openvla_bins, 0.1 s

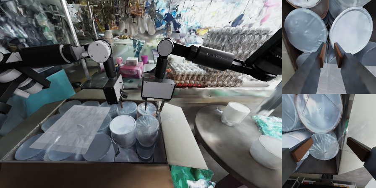R 64 77 506, -8 83 56, 100 9 1, 73. L -110 73 513, 8 83 55, -4 55 -83, 17. Base. Camera 450, 0 -83 -55

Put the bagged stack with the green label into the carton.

130 126 131 128 123 124 254 130 128 128 128 123 125 54 128 128 128
